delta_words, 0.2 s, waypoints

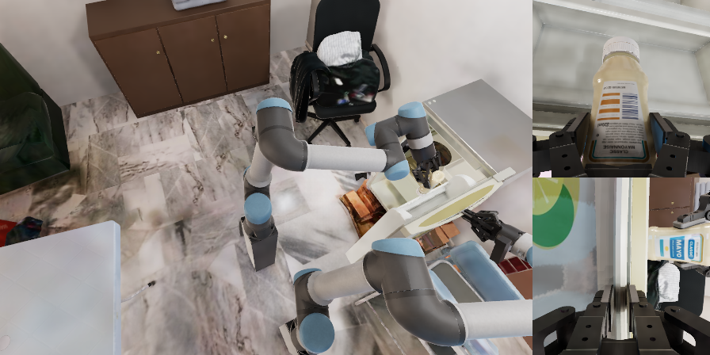R 710 910 366, -42 47 77, -19 -88 43, 11. L 609 890 496, 45 71 -54, 76 2 65, 49. Camera 1177, 0 87 50, 100 0 0

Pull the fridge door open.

R right 3 up 1 near 4 tipaway 0 close 11 L right 2 near 6 cw 1 close 40
